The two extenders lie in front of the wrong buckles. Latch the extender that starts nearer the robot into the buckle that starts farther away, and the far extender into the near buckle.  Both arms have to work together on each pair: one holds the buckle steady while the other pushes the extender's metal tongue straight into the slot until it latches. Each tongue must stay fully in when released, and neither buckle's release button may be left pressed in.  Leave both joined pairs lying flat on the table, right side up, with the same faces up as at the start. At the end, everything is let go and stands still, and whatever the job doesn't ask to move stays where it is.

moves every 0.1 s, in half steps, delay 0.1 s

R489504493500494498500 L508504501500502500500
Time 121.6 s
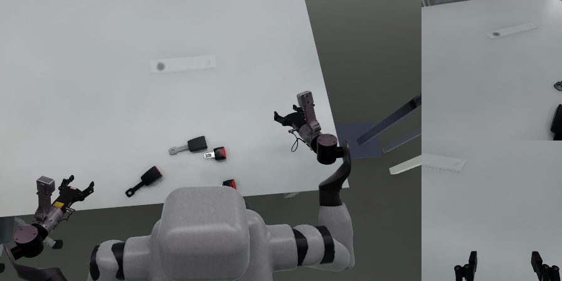C572 R559765366470557576594503534071e585748239 L377765301524558578595500470071e407730185

R475508488498488498500 L516508500500504500500
R452516473496476496500 L536516500498512502500
R437522466497466492500 L552524501496518504500
R433528461495458489500 L564530502494524503500
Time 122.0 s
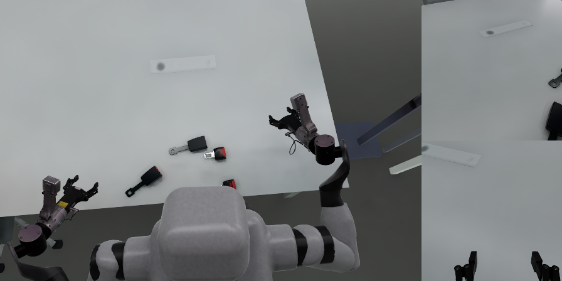C572 R552767362462559572589501546071e589745239 L381767301528559576594501465071e407729185

R433528461495454489500 L566532500494526503500
R443528466495454487500 L562532500496528504500e466478503
R445526468495454487500 L558530500496528502500e459476506
R447526471495456489500 L554534499492526503500
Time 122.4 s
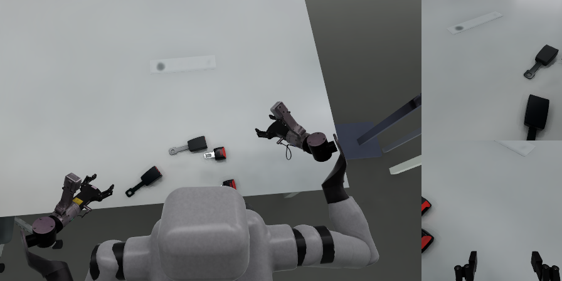C572 R538772354445564554569497573071e598738244 L394773301540562568585502448071e402727185

R447526471495456489500 L552536499492526503500
R449524471495454489500 L554534501496528504500
R450524473495454489500 L552536501496528504500
R448526475497456490500 L554540501494526503500
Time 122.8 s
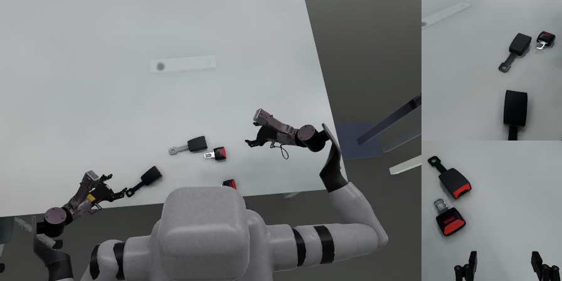C572 R527778347436570531540497591071e602733254 L405781301550566556574501433071e395725189

R446526475497454490500 L554542501494524503500e459494532
R440528472497454490500 L544536502498520502500e467494527
R438530472497456490500 L534530501498514502500
R437532470497460492500 L520520502498508502500
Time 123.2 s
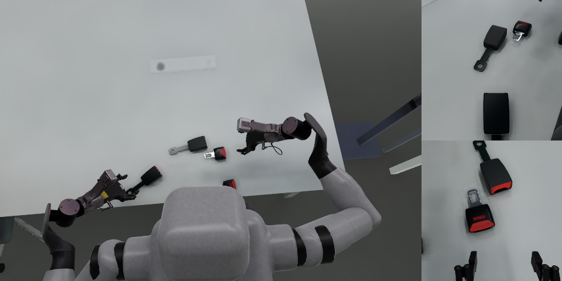C572 R516785340435576507508497600071e598733267 L415788301556569545562500422071e388724194

R438534472497464494500e470496563 L512510501
R458524482496476496500e485486549 L502504502
R480514494498488496500
R492504499
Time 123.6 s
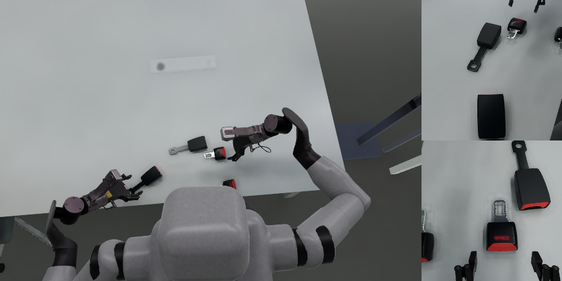C572 R506790335439579491486500599071e594733277 L417790301557570543560500420071e387725196

R496502498
hold
hold
R492508499 L509506507
R486514497 L521510516
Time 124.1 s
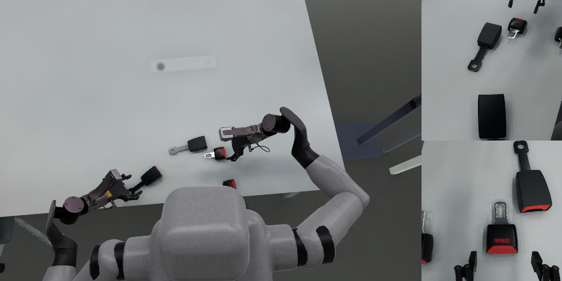C572 R505791335439579491485500599071e593733278 L417791302557570543560500420071e387725197

R474530495 L539526530
R468546495e485506515 L554538543
R473544491e488502515 L551538537
R484534496 L539534530
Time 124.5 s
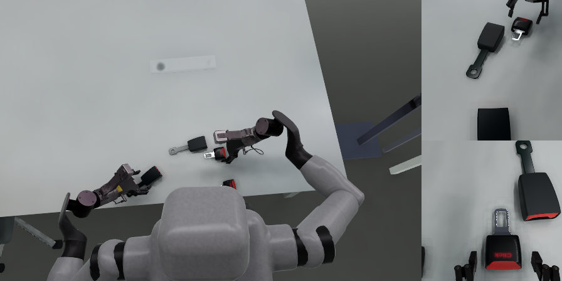C572 R499798334439579491485500599071e590735280 L425797308557570543560500420071e387730202

R490520499 L523524516
R494512499 L513512509
R498506500500498500470 L504504504500500500466
R500504498500498500470 L502502502500500500466
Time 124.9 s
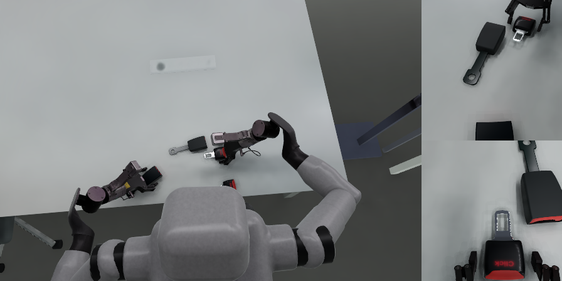C572 R498801334439579490485500599066e588735281 L429801311557570543560500420065e387734206

R500500500500500500479 L500502500500500500477
R500500500500500500488 L500500500500500500488
R500500500500500500488 L500500498500500500488
R500500500500500500488 L500502498500500500488
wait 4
R500494500 L500498498500502500490
R500488500 L500496496500504500490
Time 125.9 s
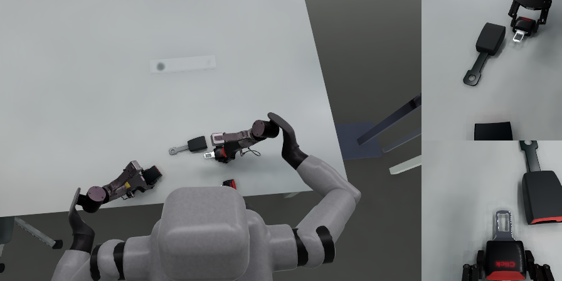C572 R498801334440579490484500599053e588735281 L429801311557570543560501420050e387734206

R494454497 L501494492500512500490
R490424497500498500490 L501492492500520500490
R457420484502494500490 L501492494500522500490
R427432469504490500490e485484535 L503490494502522500490
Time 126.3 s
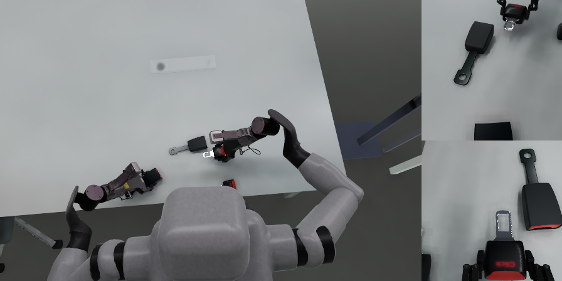C572 R496792332440579489484501599053e589733282 L429801309561570537552500414050e385732208

R400456452502486500490e466496541 L503494492502524498490
R396478452502488498490 L503496492502524498490
R391496447502488500490 L501498494500520500490
R391506445502488502490 L501500494500520500490
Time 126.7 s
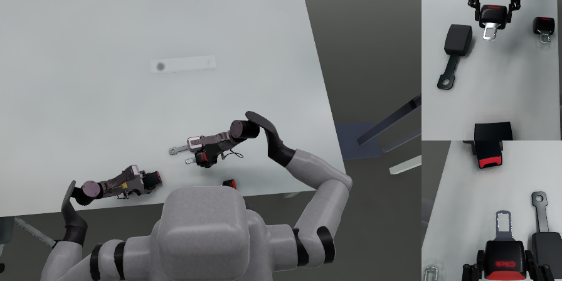C572 R477785324442580485477501597053e581734289 L430801306567570527537500407050e381731212

R406536453500490500490 L500500500502514500490
R425562465500492500490 L500500502502506500490e482484516
R456564478 Le481482512
R479554486498496500490e478512498
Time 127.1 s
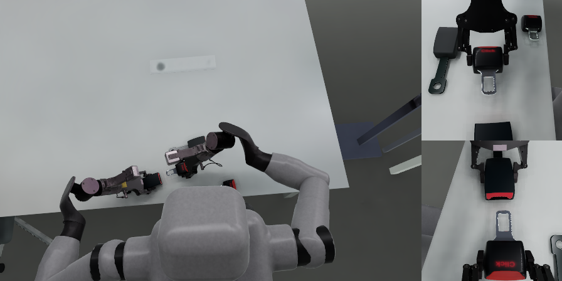C572 R460793316443580483470500595053e569739292 L430801306569569522530500405050e378730216

R492534495e490504501
R496518498
R496506502
Le491492505
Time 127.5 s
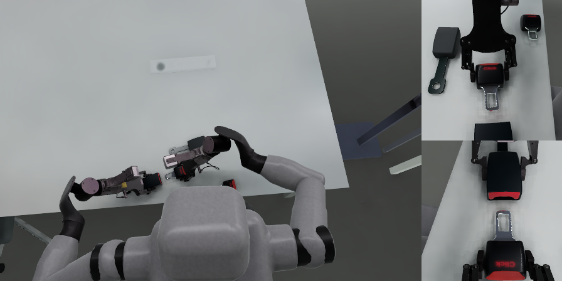C572 R458800314444580481469500595053e566741291 L430801305569569522530500404050e377729216

Le491492505
hold
hold
hold
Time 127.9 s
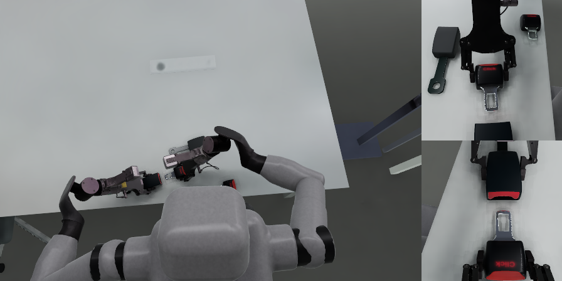C572 R458800315443580481469500595053e566741291 L430801305569569521529500404050e377728217

R496502498
R492504497
R484504494
R478502494
R477502492
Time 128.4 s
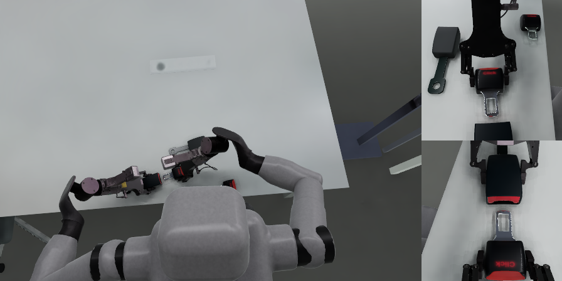C572 R456800314443580481469500595053e564741291 L430801305569569521529500404050e376728217

R477502492
R477500492
R475500491
R475500491
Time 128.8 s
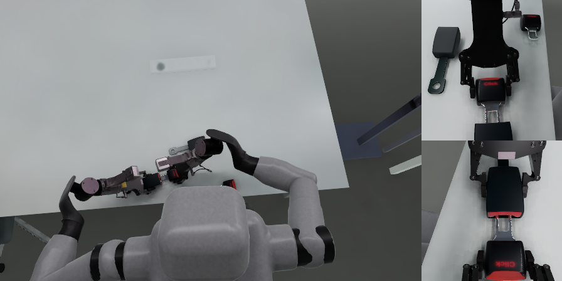C572 R451801312443580481469500595053e560742292 L430801305569569521530500404050e376728217

R475500491
R477500492
R477498492
R482498494
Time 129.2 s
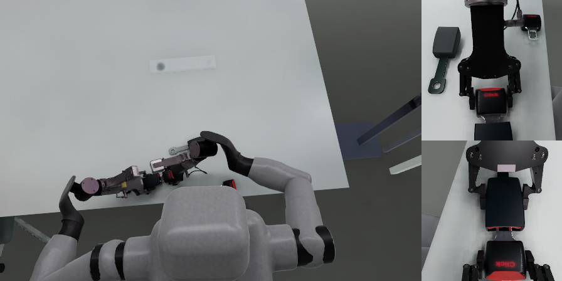C572 R446801311444580482469500595053e557743292 L430801306569569522530500404050e376728217

R488498495
R496498498
R500498498
R504498500
R510496501
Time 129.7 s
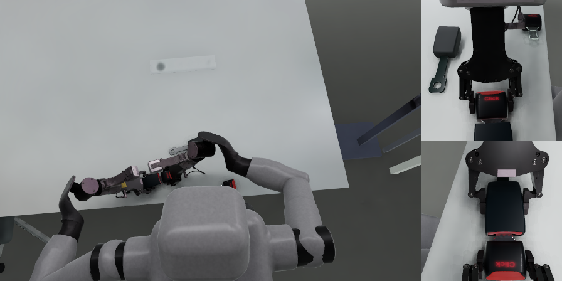C572 R445801311444580482469500595053e555743292 L430801306569570522530500405050e376728217

R510496501
R508498501
R506498503
R506498503
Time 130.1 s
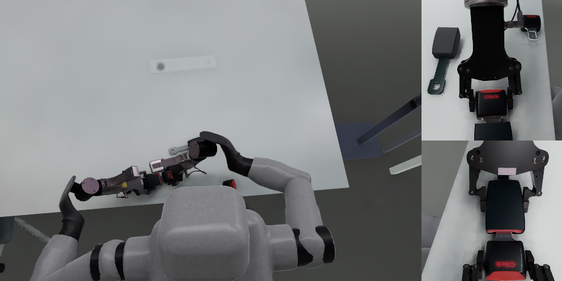C572 R446801311443580481469500595053e557743292 L430801305569569521529500404050e376728217

R504498502
R504498502
R504500502
R504500502
R504500502
R504500502
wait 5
R502502502500500500519 L498502502500500502522
R500502500500500500519 L498502502500500502522
R498500500500500500515 L500498502500500500516
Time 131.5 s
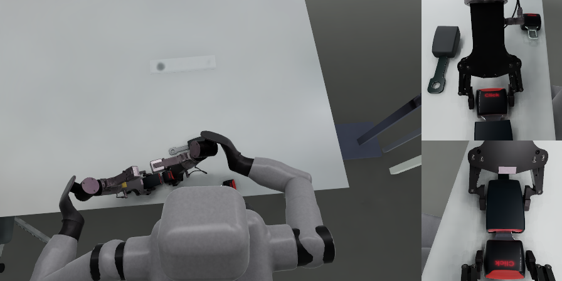C572 R447801311443580481469500595062e557743292 L430801305568570521529500404061e376728217

hold
hold
hold
R500492500 L500492498
R504482502 L498486498
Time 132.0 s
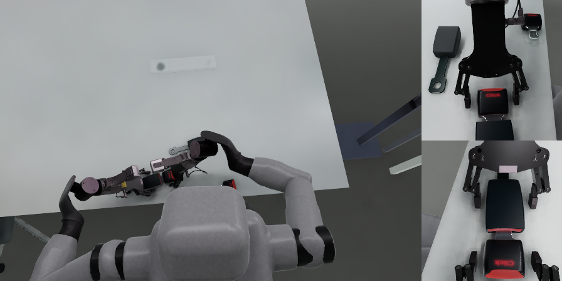C572 R447801311443580481469500595070e558743292 L430801306568570522530501404070e376727217

R530452503 L492460499
R552428503500502500500 L488436501
R585440498502504498500 L511438527502504498500
R608460488504504498500 L539452550503504494500e485502549
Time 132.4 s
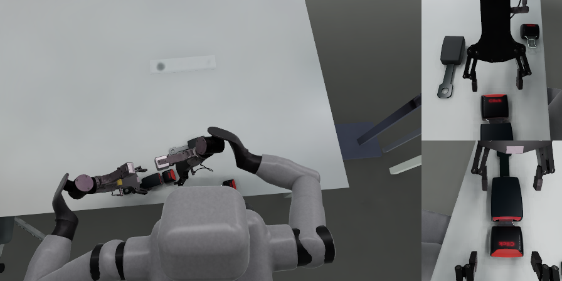C572 R455791311444580481470501595070e566740292 L429792307569569521530500404070e374724218

R622482482502506496500 L560466568503504492500e495522568
R625490476501508494500 L565484573502504496500
R625500474501508494500 L569494575505504494500
R625504476501506494500 L573496575505504492500
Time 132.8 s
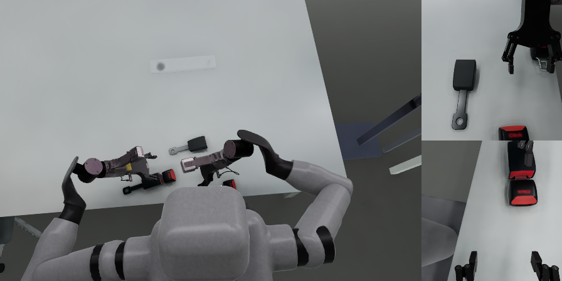C572 R479786308445582485474500597070e587734283 L440787320572567520528500404070e375730230

R627512478501506494500 L571504575503504492500
R627516478503508494500 L571508575503504492500
R609520478501506494500 L558512562501502494500e531526569
R590522481500504496500 L545512549e525514557
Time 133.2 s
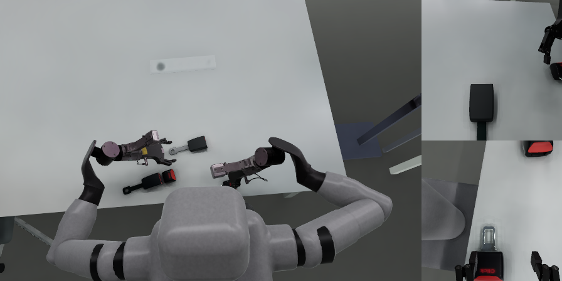C572 R504788304447584489478499598070e605722270 L453788334575563520525500403070e383740244

R555516489 L525510533502502498500
R533510491 L516506518
R510502497 L507504507
L504502500
